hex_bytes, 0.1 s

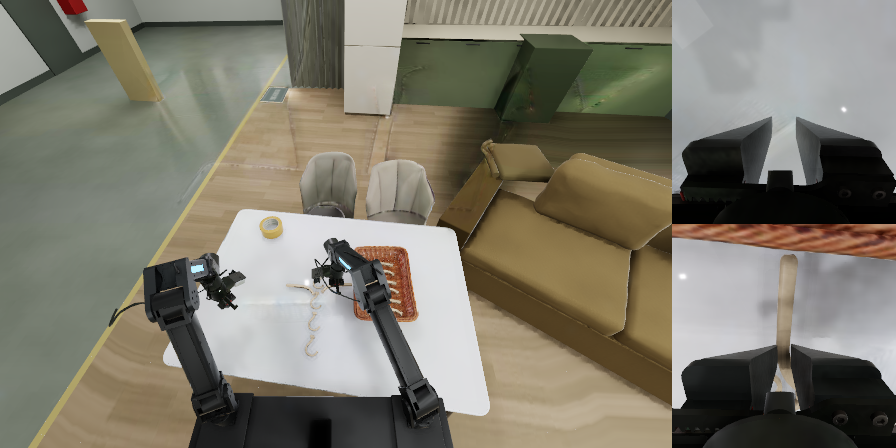R -20 1014 554, -12 99 -2, 6 -2 -100, 10. L -421 933 431, 0 100 -2, -78 1 63, 21. Camera 1052, -1 75 66, 100 1 0

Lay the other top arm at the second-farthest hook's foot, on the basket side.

804805806800800800FFF800800800800800800BF7
